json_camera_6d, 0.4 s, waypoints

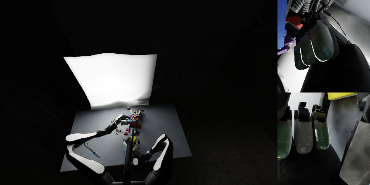R -64 479 1132, 20 20 96, 90 35 -26, 48, tips 43 106 67, 48 35 76, 19 76 -1, 32 72 -13, 47 73 -29. L -75 271 1083, 99 -12 -3, -2 -39 92, 18, tips 15 -93 65, 20 -51 71, 9 -76 -4, 27 -74 -14, 44 -77 -30. Camera 1200, 1 -63 -78
{"right": {"position": [-0.064, 0.479, 1.132], "rotation": [0.388, -0.915, 0.107, 0.899, 0.351, -0.262], "gripper": 0.048, "thumb": [0.043, 0.106, 0.067], "index": [0.048, 0.035, 0.076], "middle": [0.019, 0.076, -0.001], "ring": [0.032, 0.072, -0.013], "little": [0.047, 0.073, -0.029]}, "left": {"position": [-0.075, 0.271, 1.083], "rotation": [0.122, 0.914, 0.386, -0.017, -0.387, 0.922], "gripper": 0.018, "thumb": [0.015, -0.093, 0.065], "index": [0.020, -0.051, 0.071], "middle": [0.009, -0.076, -0.004], "ring": [0.027, -0.074, -0.014], "little": [0.044, -0.077, -0.030]}}

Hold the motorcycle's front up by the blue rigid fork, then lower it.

{"right": {"position": [-0.064, 0.479, 1.132], "rotation": [0.388, -0.915, 0.107, 0.899, 0.351, -0.263], "gripper": 0.000, "thumb": [0.043, 0.106, 0.067], "index": [0.048, 0.035, 0.076], "middle": [0.019, 0.076, -0.001], "ring": [0.032, 0.072, -0.013], "little": [0.047, 0.073, -0.029]}, "left": {"position": [-0.077, 0.258, 1.081], "rotation": [0.147, 0.917, 0.371, -0.032, -0.370, 0.928], "gripper": 0.000, "thumb": [0.015, -0.093, 0.065], "index": [0.020, -0.051, 0.071], "middle": [0.009, -0.076, -0.004], "ring": [0.027, -0.074, -0.014], "little": [0.044, -0.077, -0.030]}}
